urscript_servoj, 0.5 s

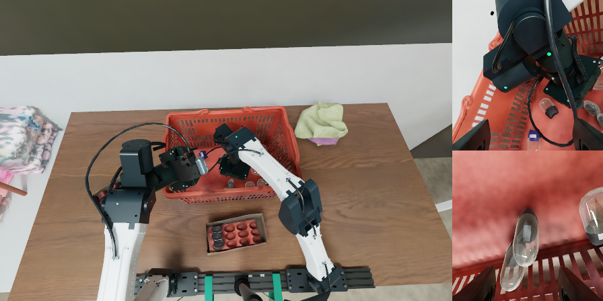R joints 35 132 123 -82 -7 54, 351 21 110, -10 8 -99, -32 -95 -5, 45. L joints -4 69 77 -47 40 61, 314 127 346, 57 -66 -49, -81 -33 -49, 60. Camera 46 59 916, 46 -2 -89, -3 -100 0
servoj([0.6187, 2.3080, 2.1536, -1.4394, -0.1219, 0.9339]) # right
rq_move(129) # right
servoj([-0.0662, 1.2090, 1.3474, -0.8201, 0.6975, 1.0721]) # left
rq_move(88) # left

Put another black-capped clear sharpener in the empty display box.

servoj([0.6114, 2.3080, 2.1351, -1.4317, -0.1219, 0.9490]) # right
rq_move(87) # left
